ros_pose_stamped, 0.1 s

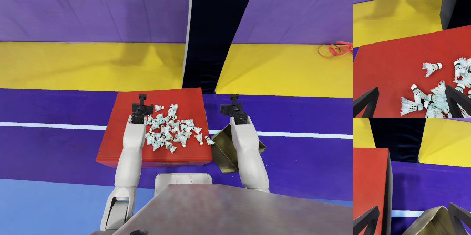R 601 -298 288, 80 -9 -60, -1 -99 13, 89. L 608 285 281, 80 7 -60, -3 -99 -15, 89. Base. Camera 161 59 988, 45 0 -90, 0 -100 0
right_pose: {position: {x: 0.6009, y: -0.2977, z: 0.2880}, orientation: {x: 0.893, y: 0.026, z: 0.444, w: 0.063}}
right_gripper: {position: 0.0894}
left_pose: {position: {x: 0.6079, y: 0.2846, z: 0.2806}, orientation: {x: -0.893, y: 0.049, z: -0.443, w: 0.062}}
left_gripper: {position: 0.0892}
base: {forward: 0.0000, left: 0.0000, turn_left: 0.000}

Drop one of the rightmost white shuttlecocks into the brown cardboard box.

right_pose: {position: {x: 0.6009, y: -0.2977, z: 0.2739}, orientation: {x: 0.893, y: 0.026, z: 0.444, w: 0.062}}
right_gripper: {position: 0.0893}
left_pose: {position: {x: 0.6079, y: 0.2846, z: 0.2665}, orientation: {x: -0.893, y: 0.049, z: -0.443, w: 0.062}}
left_gripper: {position: 0.0899}
